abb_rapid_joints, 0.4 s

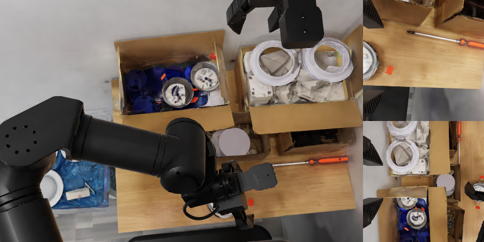R joints -133 -14 139 -47 -53 -69 95, 512 -110 383, 11 0 -99, 1 100 0, 56. L joints 80 160 74 -125 118 47 33, 227 -104 67, 5 -38 -92, -99 -13 0, 101. Camera 151 59 986, 29 -2 -96, -8 -100 0
T_ROB_R: MoveAbsJ [-133.4,-14.3,139.3,-47.3,-53.0,-69.3,94.7], vmax, fine, tool0;
T_ROB_R: g_MoveTo 55.6;
T_ROB_L: MoveAbsJ [80.1,159.6,74.4,-124.9,118.4,46.9,32.8], vmax, fine, tool0;
T_ROB_L: g_MoveTo 101.1;

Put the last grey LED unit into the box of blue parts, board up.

T_ROB_R: g_MoveTo 56.0;
T_ROB_L: MoveAbsJ [81.2,156.4,72.9,-127.6,111.8,48.6,28.4], vmax, fine, tool0;
T_ROB_L: g_MoveTo 101.7;
